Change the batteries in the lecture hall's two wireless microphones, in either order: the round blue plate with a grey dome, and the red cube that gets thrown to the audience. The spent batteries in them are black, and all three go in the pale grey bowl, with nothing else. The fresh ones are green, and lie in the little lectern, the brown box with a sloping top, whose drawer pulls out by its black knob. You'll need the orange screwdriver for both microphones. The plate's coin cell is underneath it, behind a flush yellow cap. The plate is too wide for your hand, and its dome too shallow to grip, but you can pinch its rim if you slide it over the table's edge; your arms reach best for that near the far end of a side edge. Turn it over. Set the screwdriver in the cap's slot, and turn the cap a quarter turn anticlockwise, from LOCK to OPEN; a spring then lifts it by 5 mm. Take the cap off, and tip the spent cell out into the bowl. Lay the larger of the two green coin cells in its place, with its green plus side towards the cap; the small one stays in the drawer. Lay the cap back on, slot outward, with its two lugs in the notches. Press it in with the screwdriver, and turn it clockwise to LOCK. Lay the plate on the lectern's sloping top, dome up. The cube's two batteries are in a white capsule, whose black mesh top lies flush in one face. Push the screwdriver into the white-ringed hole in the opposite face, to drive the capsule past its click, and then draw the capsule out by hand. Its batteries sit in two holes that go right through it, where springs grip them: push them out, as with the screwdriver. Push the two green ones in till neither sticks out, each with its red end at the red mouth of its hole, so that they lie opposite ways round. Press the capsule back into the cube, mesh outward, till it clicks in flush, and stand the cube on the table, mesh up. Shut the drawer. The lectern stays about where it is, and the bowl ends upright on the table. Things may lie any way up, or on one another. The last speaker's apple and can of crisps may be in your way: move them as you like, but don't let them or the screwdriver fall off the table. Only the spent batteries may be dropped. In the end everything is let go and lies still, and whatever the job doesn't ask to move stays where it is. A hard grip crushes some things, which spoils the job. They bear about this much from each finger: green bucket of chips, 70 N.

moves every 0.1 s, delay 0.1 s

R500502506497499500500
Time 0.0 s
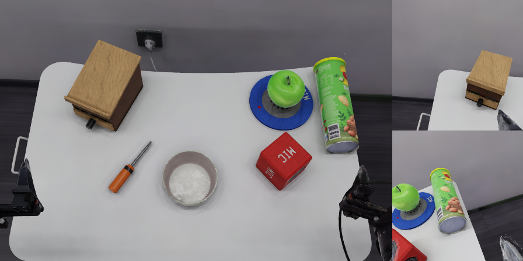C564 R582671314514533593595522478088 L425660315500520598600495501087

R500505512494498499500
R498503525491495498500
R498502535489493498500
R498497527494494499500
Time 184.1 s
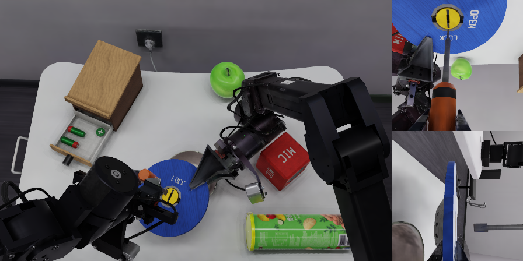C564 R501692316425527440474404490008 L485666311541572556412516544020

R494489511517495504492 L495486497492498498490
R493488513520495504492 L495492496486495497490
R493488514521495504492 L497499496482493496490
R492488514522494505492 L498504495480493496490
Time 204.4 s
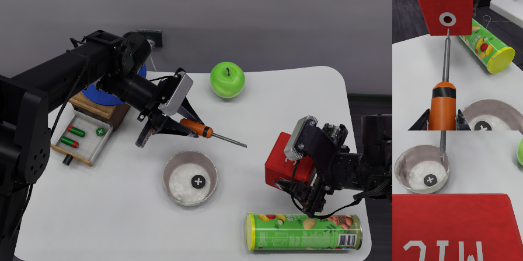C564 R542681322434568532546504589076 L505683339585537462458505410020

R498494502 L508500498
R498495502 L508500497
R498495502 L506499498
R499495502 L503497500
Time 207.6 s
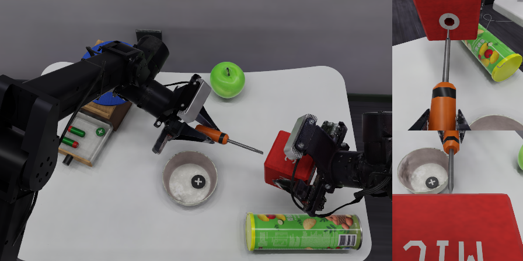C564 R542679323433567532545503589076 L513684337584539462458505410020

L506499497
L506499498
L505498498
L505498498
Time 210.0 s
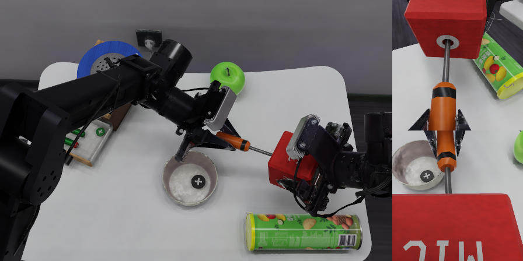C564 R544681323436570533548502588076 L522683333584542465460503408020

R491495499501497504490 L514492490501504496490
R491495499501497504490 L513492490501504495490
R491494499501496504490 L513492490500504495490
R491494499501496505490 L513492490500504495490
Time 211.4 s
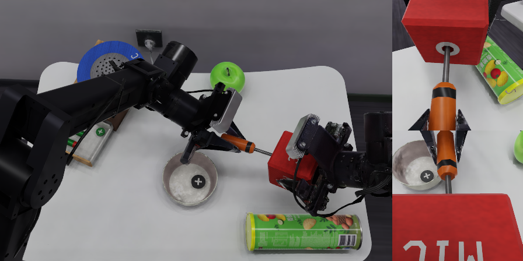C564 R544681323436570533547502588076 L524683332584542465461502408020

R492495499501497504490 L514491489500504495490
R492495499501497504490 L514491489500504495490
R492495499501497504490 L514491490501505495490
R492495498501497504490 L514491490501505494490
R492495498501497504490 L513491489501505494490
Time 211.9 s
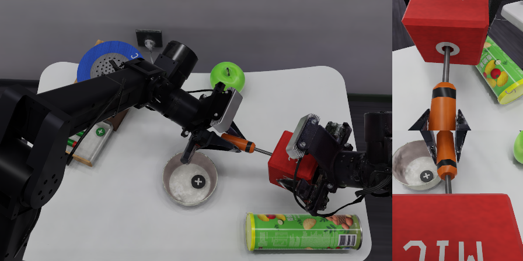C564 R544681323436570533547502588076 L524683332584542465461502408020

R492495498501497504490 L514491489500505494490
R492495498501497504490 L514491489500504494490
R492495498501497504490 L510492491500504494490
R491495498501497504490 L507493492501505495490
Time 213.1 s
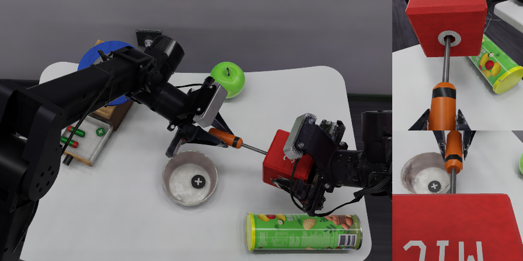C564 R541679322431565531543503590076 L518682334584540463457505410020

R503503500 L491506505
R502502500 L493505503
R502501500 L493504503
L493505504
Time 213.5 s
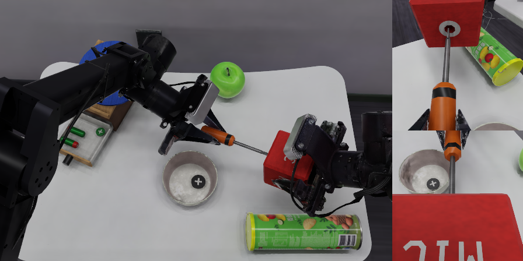C564 R541679322432566531544503590076 L515683336583541463457505410020

L493505504
L495504502
L498503500
L499503500
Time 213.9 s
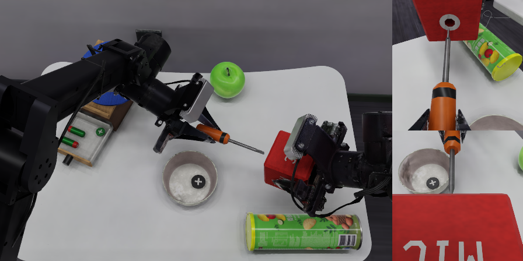C564 R542679322432567531544503590076 L513683337583541463457505410020

L500503500
L500503500
L500503500
hold
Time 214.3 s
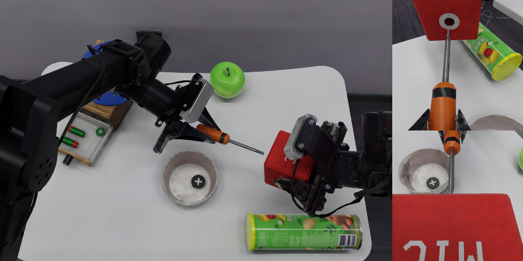C564 R542679322432567531544503590076 L513684337583541463457505410020

hold
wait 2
R501502502499500497490 L493500496498497500490
R503504503497500494490 L487500493496495500490
R506507505495500490490 L478498489494491501490
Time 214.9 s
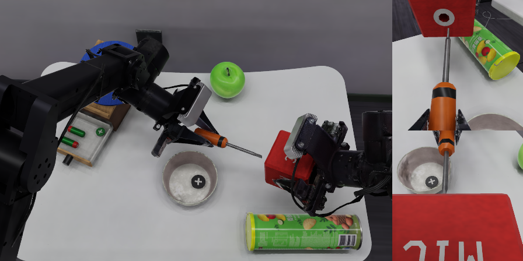C564 R542680323435569531545503589076 L510686334584540463459501409020

R508510504493500488490 L472496487494488501490
R508510503494499489490 L477497489495489501490
R508510503494499488490 L477498490494489502490
R508510504493499487490 L474498486493488502490
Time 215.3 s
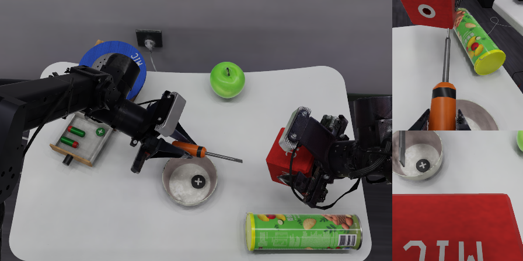C564 R545682325446580525546503589076 L500685328587539472473492404020

R508509503493500488490 L475498487494489502490
R509510503493500487490 L475499489494488502490
R509511503492499486490 L472500486493487502490
R508510503494499488490 L475500488494489502490
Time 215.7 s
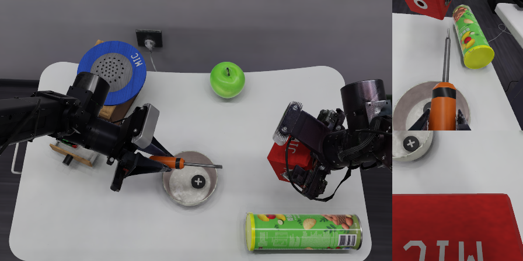C564 R548685328460590518546503589076 L489685321590540482488482402020

R509510502493500487490 L474500489494489502490
R510510503492500486490 L471501485493488503490
R510509502493500488490 L475502486493489503490
R510510501493500487490 L474502487494489503490
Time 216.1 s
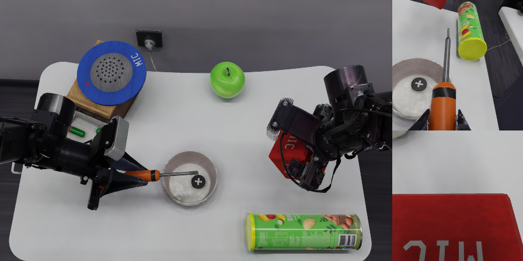C564 R550688330472595512546502589076 L480685316591540490501474404020

R511510502492500486490 L470503485493488504490
R510509502493500487490 L473503487493489504490
R511509501493500487490 L473504485493489504490
R511509501492500485490 L470505482492488505490
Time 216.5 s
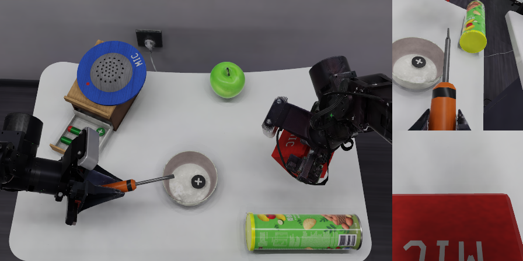C564 R553691332487599505546502589076 L470685311591542500516465407020

R510508501492500487490 L472505484492489505490
R512508501492501486490 L472505484492490504490
R513509501491501484490 L469505481492489504490
R512508499492500486490 L474506482493491504490
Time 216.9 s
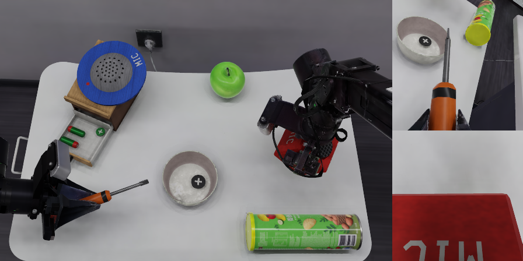C564 R556694335503600497547501589076 L459685305589545510531457415020

R513508499491500485490 L481505485494494504490
R515509501490500482490 L483504487495495504490
R516511502489500480490 L490504490496497503490
R518510501488500479490 L497504493498499502490
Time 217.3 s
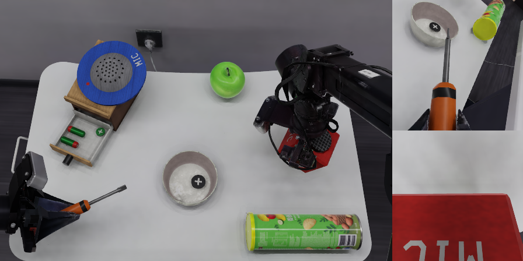C564 R559698338520597488547501588076 L451686301586548516541452422020

R518510500489499480490 L499504496
R517510499490499481490 L499503498
R512512496492499486490 L499503498
R509512495495499491490 L499503498
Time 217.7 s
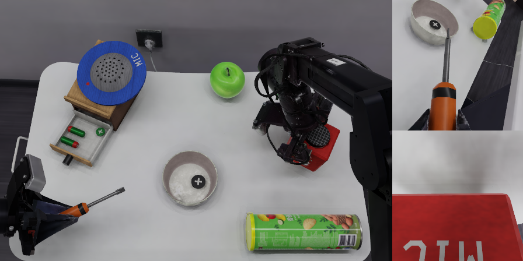C564 R563704340540589478548500588076 L451686300586548516541452422020

R507510495496499494490 L499503498
R507506497498499495490 L500502499
R506505497498499496490
R506505496498498496490
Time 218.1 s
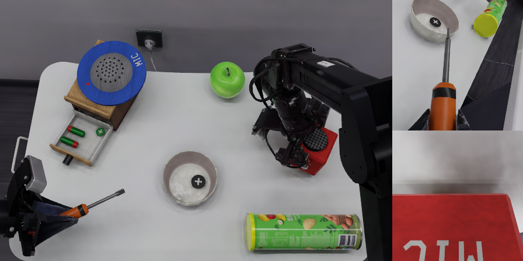C564 R563707340542588477548501588076 L451687300586549516542452423020

R506507495498498496490
R506507496498498496490
R506504496498499496490
R506503496498499496490
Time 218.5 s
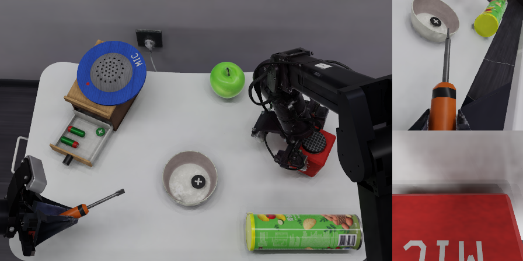C564 R564710340542588477548500588076 L451687300586549516542452423020

R506503495498498496490
R506502495497498496490
R506502496498498497490
R506502495498499497490
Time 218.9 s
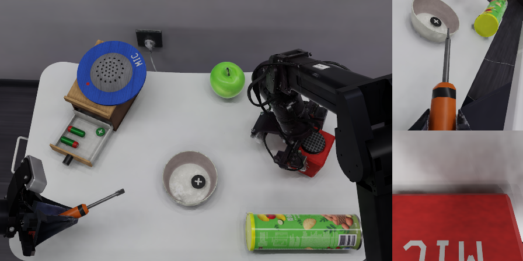C564 R563711340543587477548500588076 L451687300586549516542452423020

R505502495498499497490
R505502496498499497490
R505502495498499497490
R505501496498499498490
R503501497
R503501497
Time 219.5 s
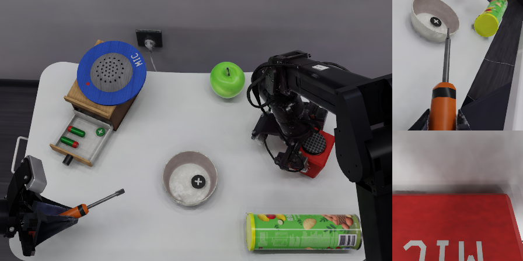C564 R564711340544587477547500588076 L451687300586549516542452423020

R503501498
R502501498498500499514
R502501498499500499511
R501500499499500499508
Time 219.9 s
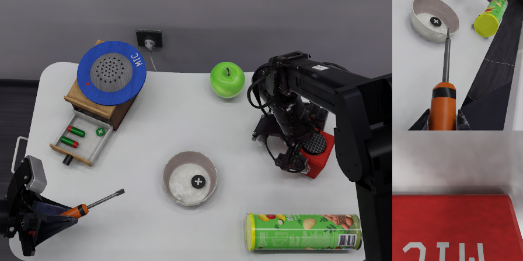C564 R565711339545586476547500588085 L451687300586549516542452423020

hold
hold
hold
R500494500
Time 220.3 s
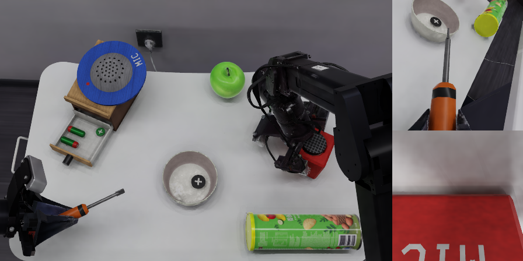C564 R565711339545586476547500588086 L451687300586549516542452423020

R500489500
R499480501502500503500
R498472502504500506500
R495471503506500512500
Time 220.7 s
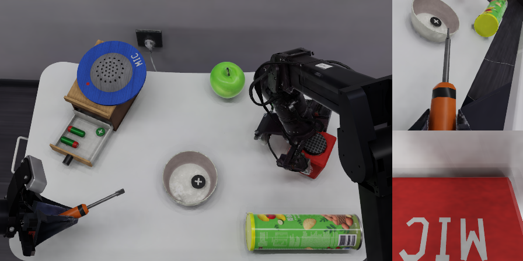C564 R565707339544586476547500588086 L451687300586549516542452423020

R493475502507500516500
R493478504509500518500
R492480505510500518500
R493482505511500519500
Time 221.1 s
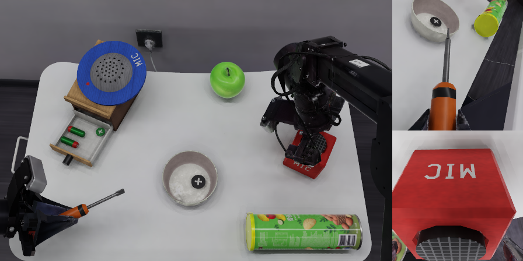C564 R565697339528595483548502588086 L451687300586549516542452423020

R493484505511500519500
R493487506510499517500
R494490506509499515500
R494496505506499511500
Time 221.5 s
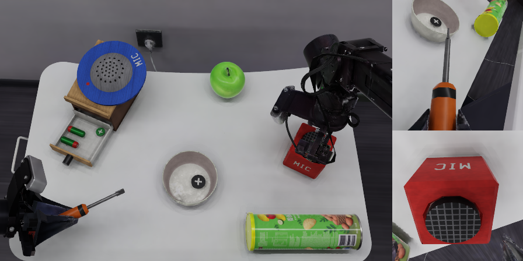C564 R564692339508599493549502587086 L451687300586549516542452423020

R494500505504499507500
R495501505503499504500
R496499504503499503500
R496498504503499502500
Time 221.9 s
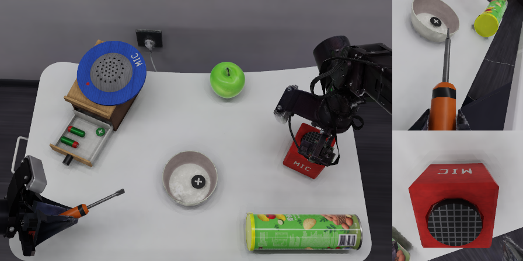C564 R564692339501600495548503587086 L451687300586549516542452423020

R496497504502499502500
R496497504502500502500
R496497504502500502500
R497497504
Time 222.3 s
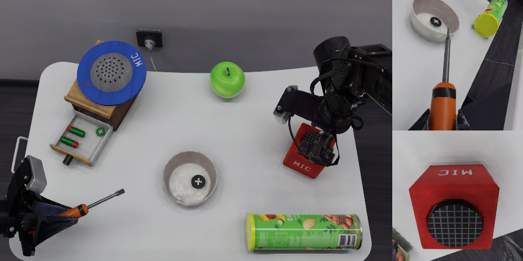C564 R563692339501600496548503588086 L451687300586549516542452423020

R498498503
R499499502
hold
hold
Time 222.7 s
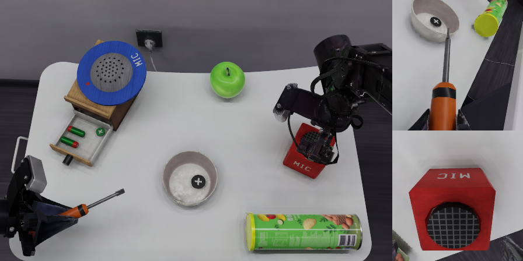C564 R563692340500600497548503588086 L451687300586549516542452423020

hold
R500501500500500500494
R499502500500499500494
R499505500500499500481
R498508500500498500484
R498510499500498500486
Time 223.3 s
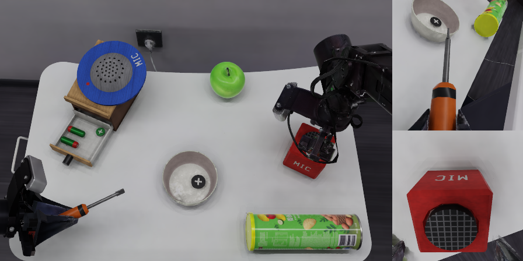C564 R563693341499600499548501588067 L451687300586549516542452423020

R499511499499498500493
R499512498
R500509498
R500508498
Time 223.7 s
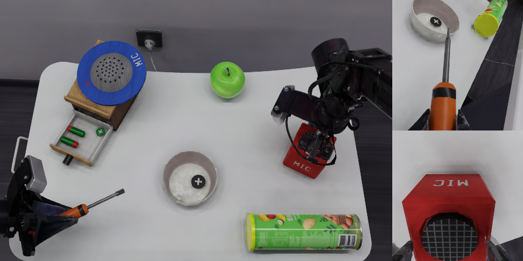C564 R562695341499600499546501589060 L451687300586549516542452423020

R500508498
R500507497
R500505497
R500504498
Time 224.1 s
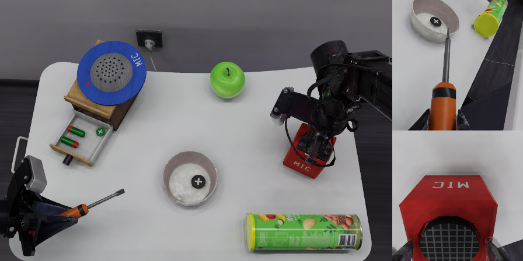C564 R562696341499600499546501589060 L451687300586549516542452423020

R500504498
R500504498
R500503498
R500502498
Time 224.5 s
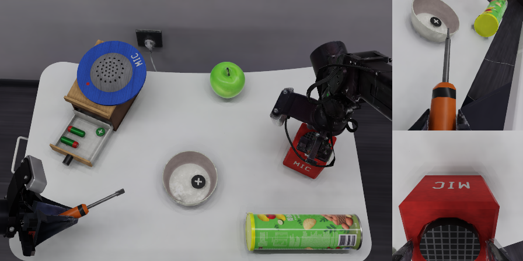C564 R562697340499600498546502589060 L451687300586549516542452423020

hold
R500501500500500500477
R500501500500500500477
R499501499500500500488
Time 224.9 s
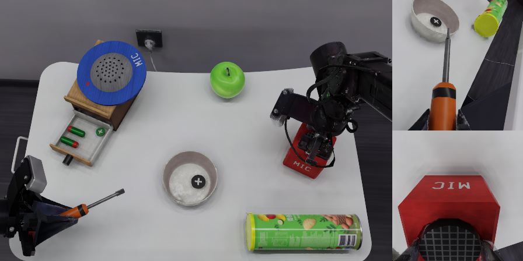C564 R562697341499600498546502589049 L451687300586549516542452423020

R500500499499500500491
R500500499499500500491
R500500499500500500491
R500495499
R500489499
R500481499
R500475501
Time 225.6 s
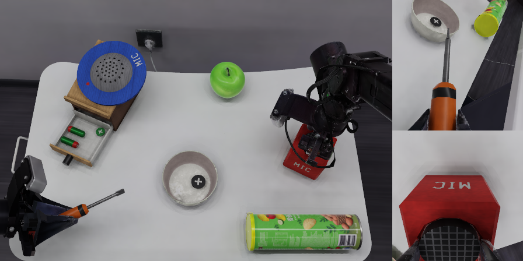C564 R562696340500600497546503589048 L451687300586549516542452423020

R500481503
R500490502
R500495502
R500495502
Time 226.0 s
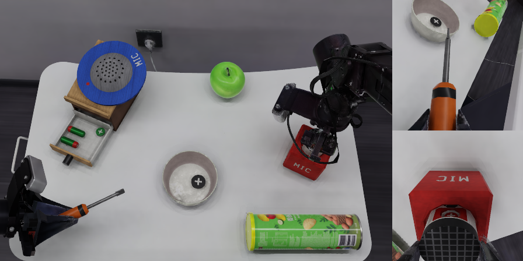C564 R562692340499600497546503589048 L451687300586549516542452423020

R500495503
R500495503
R500496503
R500497502
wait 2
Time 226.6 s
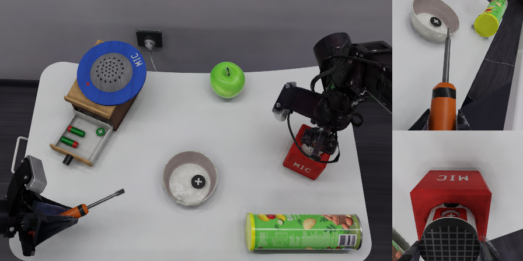C564 R562691340499600498546502589048 L451687300586549516542452423020

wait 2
R500504500
R500509500
R500514500
R501516500
R501516500
